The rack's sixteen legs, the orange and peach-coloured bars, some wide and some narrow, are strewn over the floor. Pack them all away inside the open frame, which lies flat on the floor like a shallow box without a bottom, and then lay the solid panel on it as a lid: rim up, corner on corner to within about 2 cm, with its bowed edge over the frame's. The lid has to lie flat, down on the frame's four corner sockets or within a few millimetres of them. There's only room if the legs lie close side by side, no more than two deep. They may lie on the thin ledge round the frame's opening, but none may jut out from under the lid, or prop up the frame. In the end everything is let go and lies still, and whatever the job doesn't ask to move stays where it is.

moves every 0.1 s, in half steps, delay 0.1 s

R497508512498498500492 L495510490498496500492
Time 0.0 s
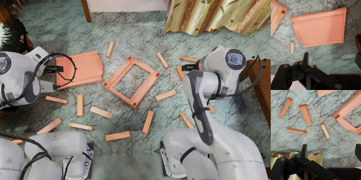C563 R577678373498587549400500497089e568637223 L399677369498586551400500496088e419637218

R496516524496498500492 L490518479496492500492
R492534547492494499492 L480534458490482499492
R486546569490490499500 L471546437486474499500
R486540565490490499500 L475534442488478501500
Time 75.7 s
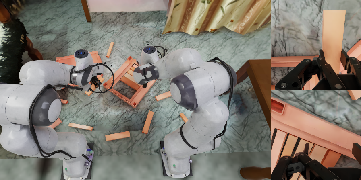C563 R525758398502600499481500402081e558616317 L437750388499600502421498562035e421611297

R558480455501472506500 L588516550494552499490
R560482455501472506500 L586516546494554499490
R562482457501472506500 L585516544494554499490
R564482457502472504500 L583516539496554500490
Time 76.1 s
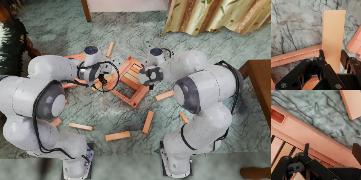C563 R533758394502600499495499400081e560614313 L449750394500600502441499581035e423612303

R564482457502472504500 L583516537496554500490
R562484457502472504500 L582518531496552500490
R560486457502472504500 L580518527496552502490
R560490457502472504500 L578518523496554502490
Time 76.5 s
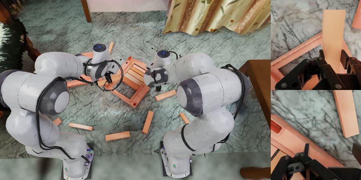C563 R542758391502600499507499400081e562613309 L459750397500600502462499593035e425614307

R560492457502472504500 L576516521496554502490
R560498459502472504500 L575516519496554500490
R560502459502472504500 L571516516496554500490
R558512461502474504500 L567516512496554500490
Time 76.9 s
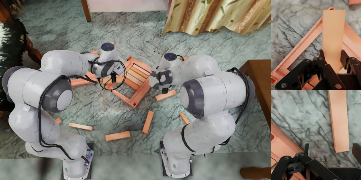C563 R551759387502600499521499402081e564612307 L469750398500600502489498599035e427615311

R556522461502474504500 L566518508496554500490
R543536466502480504500 L564518504496552502490
R533550471502484504500 L564518502496552502490
R516558479500490504500 L560520497496552502490
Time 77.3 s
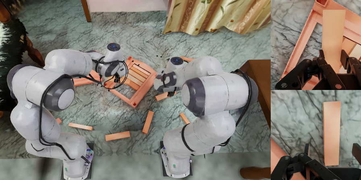C563 R560763383501600500533500406081e566612307 L478750398500600502520498598035e428617313

R507564487498492504500 L558524497496552500490
R503554492498494502500 L551532494496548500490
R502542496 L545540494496546500490
R504526498 L538552497496536500490
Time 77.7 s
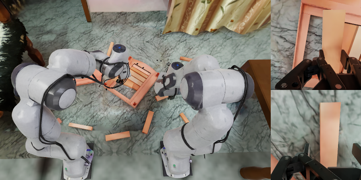C563 R561771381500600500535500407081e566614313 L484751396499600501545499589035e429618315

R504512502 L534560501496526498490
R504504504 L532562507498518498490
R504500504 L527552510498510496490
R504500504 L523546512498506496490
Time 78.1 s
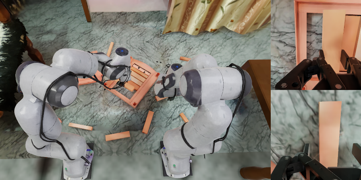C563 R561773381500600500535500406081e566615316 L487756394499600500556501583035e430620319

R504500502 L521540512
R504500502 L517538514e519522530
R504500502 L517538514
R504500502 L515536513
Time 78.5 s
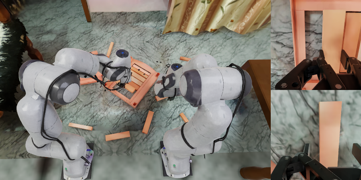C563 R561773381500600500535500406081e566615316 L487760394499600500558501582035e431621321

R504500502 L517536512
R504500502 L515536511
L515532513
L513528513
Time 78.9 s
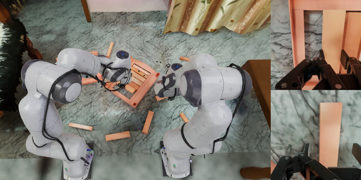C563 R562773381500600500537500407081e566615316 L488762394500600500558500581035e432622322

L513524513
L513522513
L515520513
L515520513
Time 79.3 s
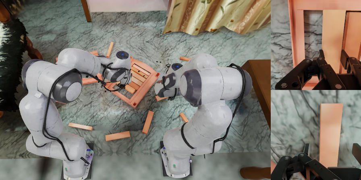C563 R562773381500600500537500407081e566615316 L488763394500600500558500581035e432623323

L513520511
L511518511
L507514509
L507514509
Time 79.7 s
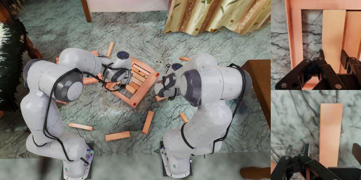C563 R562773381500600500537500407081e566615316 L488764394500600500558500581035e432623324

L507512509
L507512509
L507512509
L507512509
L507512509
L507512507
L506510505
L504506502
